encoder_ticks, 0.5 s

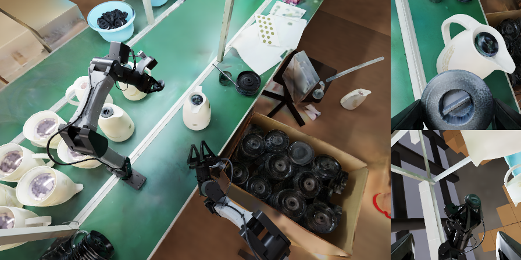R joints 75 130 73 74 32 113, 242 139 207, 73 64 24, -20 54 -82, 68. L joints 20 88 96 -70 38 21, 354 417 295, 56 -46 -69, -30 -89 34, 58. Camera -5 2 959, 36 22 -90, 53 -85 0
2896,3533,2883,2885,2409,3337,68,2274,3044,3136,1250,2482,2284,58

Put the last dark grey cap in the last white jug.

2891,3515,2860,2878,2418,3343,69,2456,3121,3279,1198,2259,2145,18
